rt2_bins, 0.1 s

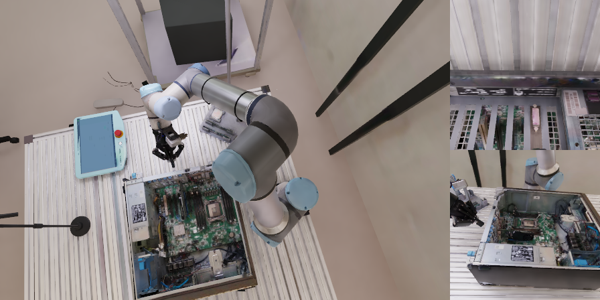R 431 -253 131, 4 71 -70, -100 6 0, 0. Camera 296 37 1114, -8 -28 -96, -96 27 0

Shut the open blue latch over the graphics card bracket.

0 128 129 128 128 128 128 255
